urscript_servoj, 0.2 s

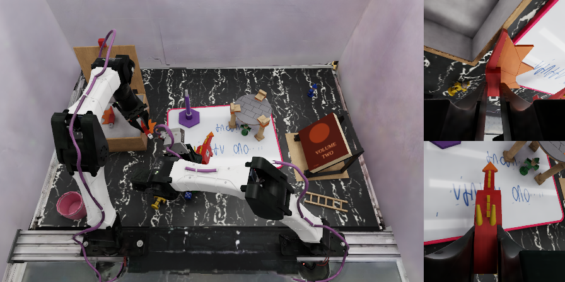R joints 77 128 111 -78 67 72, 237 57 146, 89 -26 -38, -9 -91 41, 20. L joints -4 116 105 -78 6 -42, 359 238 130, -1 -11 -99, 62 -78 8, 16. Camera -168 12 930, 51 -1 -86, 0 -100 1
servoj([1.3419, 2.2407, 1.9290, -1.3680, 1.1700, 1.2497]) # right
rq_move(199) # right
servoj([-0.0700, 2.0321, 1.8240, -1.3637, 0.1033, -0.7343]) # left
rq_move(209) # left

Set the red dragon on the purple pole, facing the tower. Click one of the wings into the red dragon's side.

rq_move(255) # right
servoj([-0.1330, 1.9546, 1.7249, -1.4159, 0.1818, -1.0613]) # left
rq_move(255) # left
